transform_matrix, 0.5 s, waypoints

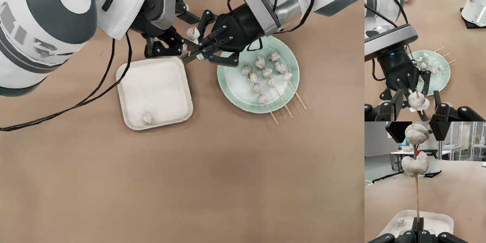R 275 -53 97, -47 86 -21, 88 48 0, 2. L 277 -49 215, -3 -70 -71, -100 5 0, 45. Camera 1 -1 858, 19 -5 -98, 0 -100 5
right matrix: -0.098 0.879 -0.467 0.275 0.183 0.477 0.860 -0.053 0.978 -0.001 -0.208 0.097; gripper: 0.002
left matrix: -0.032 -0.999 -0.032 0.277 -0.709 0.045 -0.704 -0.049 0.705 0.000 -0.709 0.215; gripper: 0.045

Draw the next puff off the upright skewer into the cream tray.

right gripper: 0.000
left matrix: -0.039 -0.999 -0.033 0.277 -0.705 0.051 -0.708 -0.048 0.708 -0.004 -0.706 0.211; gripper: 0.004
